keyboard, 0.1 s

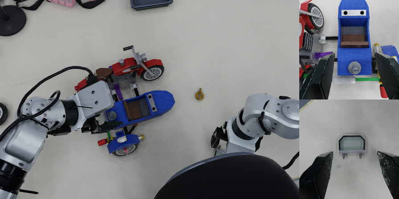R 171 640 115, -9 97 -23, -94 -1 33, 56. L -73 581 187, 67 69 26, 31 6 -95, 52. Camera 684, 0 94 34, 100 0 0

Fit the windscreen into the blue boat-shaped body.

-
